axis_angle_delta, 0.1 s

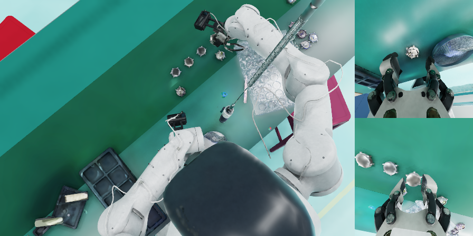R 504 -470 35, 33 12 -94, 35 -94 0, 42. L 246 -80 43, 0 0 -100, -51 -86 0, 65. Camera 184 14 1335, 13 -11 -98, -66 -75 0

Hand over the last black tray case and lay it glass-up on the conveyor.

right position: 0.0 0.0 0.0; rotation: -0.09 -0.97 -0.23 0.1; gripper: 0.0
left position: 0.0 0.0 0.0; rotation: -0.86 0.50 -0.07 0.1; gripper: 6.3
